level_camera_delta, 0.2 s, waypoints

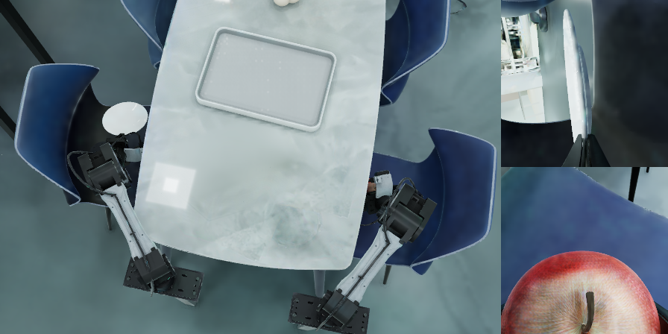R 401 1683 479, -17 72 67, 97 2 23, 79. L -436 1685 668, 0 48 87, 1 87 -48, 3. Camera 1499, 0 95 32, 100 0 0

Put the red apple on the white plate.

R530470490502500500489 L480380500507493500497
